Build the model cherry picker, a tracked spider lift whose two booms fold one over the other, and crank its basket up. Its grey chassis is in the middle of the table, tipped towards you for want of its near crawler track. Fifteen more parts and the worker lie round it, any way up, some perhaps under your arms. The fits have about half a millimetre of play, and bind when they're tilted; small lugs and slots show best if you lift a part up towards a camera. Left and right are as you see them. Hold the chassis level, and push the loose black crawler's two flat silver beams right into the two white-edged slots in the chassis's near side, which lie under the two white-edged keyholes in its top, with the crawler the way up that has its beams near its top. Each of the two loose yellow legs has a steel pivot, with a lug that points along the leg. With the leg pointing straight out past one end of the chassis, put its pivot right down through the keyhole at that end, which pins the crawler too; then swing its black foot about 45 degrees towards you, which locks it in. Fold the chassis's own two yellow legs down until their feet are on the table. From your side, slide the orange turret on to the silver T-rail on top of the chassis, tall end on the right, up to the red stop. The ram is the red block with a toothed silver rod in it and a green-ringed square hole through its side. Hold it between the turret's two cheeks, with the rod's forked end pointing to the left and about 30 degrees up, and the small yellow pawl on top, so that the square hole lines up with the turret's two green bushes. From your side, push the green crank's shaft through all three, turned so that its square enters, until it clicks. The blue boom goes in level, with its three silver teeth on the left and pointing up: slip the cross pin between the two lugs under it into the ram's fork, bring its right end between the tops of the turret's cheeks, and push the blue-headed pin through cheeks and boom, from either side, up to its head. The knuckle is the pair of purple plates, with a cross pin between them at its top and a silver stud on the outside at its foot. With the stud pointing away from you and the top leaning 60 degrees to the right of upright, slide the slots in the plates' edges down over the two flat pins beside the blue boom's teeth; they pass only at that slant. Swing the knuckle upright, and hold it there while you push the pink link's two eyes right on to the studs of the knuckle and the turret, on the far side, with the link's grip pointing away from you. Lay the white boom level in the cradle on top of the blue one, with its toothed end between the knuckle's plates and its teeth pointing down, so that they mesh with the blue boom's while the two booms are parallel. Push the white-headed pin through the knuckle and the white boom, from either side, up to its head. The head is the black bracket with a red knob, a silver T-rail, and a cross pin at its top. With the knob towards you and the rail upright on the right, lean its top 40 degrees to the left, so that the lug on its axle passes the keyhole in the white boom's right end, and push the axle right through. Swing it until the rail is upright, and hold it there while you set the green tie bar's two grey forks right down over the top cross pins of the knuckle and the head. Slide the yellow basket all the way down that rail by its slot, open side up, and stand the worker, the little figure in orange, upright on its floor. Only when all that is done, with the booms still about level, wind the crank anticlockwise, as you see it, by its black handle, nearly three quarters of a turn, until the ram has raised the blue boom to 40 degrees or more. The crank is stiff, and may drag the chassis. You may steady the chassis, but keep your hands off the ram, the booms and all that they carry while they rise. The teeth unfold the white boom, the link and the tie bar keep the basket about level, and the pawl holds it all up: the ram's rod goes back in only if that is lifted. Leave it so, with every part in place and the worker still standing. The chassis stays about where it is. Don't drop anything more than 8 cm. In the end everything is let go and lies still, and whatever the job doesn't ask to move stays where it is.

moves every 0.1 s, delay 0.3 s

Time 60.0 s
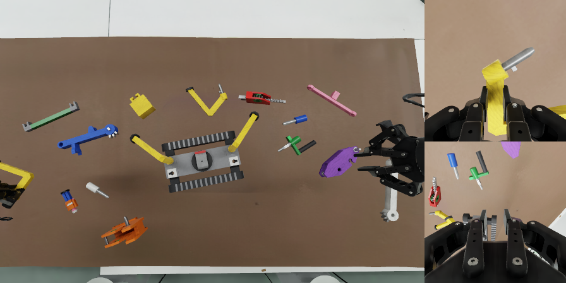C584 R583623253467595498522506403029e599545136 L346675234493600497416496554020e397547146

L503496503
L502496503
L502496502
L502496502
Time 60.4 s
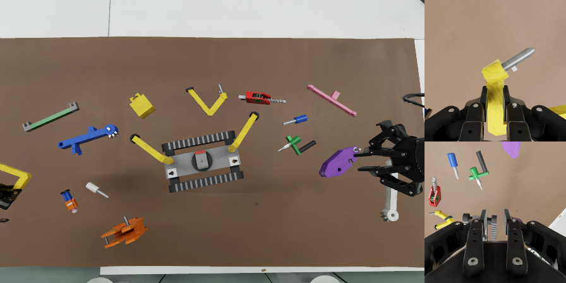C584 R583623253467595498522506403029e599545136 L347674234494600498416496554020e398547145

L501497501
L501498501
hold
hold
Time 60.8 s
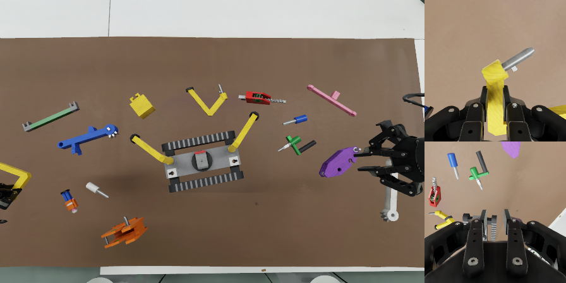C584 R583623253467595498522506403029e599545136 L347673234494600498417496555020e398547144

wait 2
R491494501502494504500 L514496501500500497490
R483489503504488508500 L528490502500500494490
R482488503504487508500 L528489502501500494490
R478483505504487510500 L533485503502502495490
